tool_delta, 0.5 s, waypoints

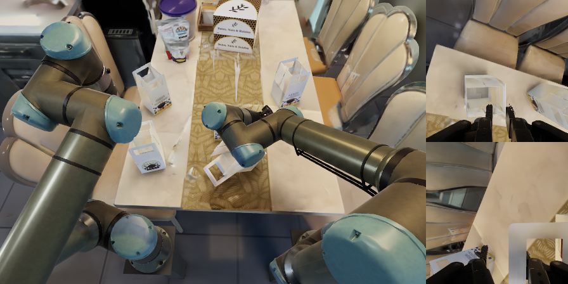R 185 741 539, 62 68 39, -58 73 -36, 41. L -297 581 478, -7 96 26, -23 -27 93, 19. Camera 942, -1 85 53, 100 2 0

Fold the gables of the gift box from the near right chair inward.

R500485530500500500499 L500500500500500500501
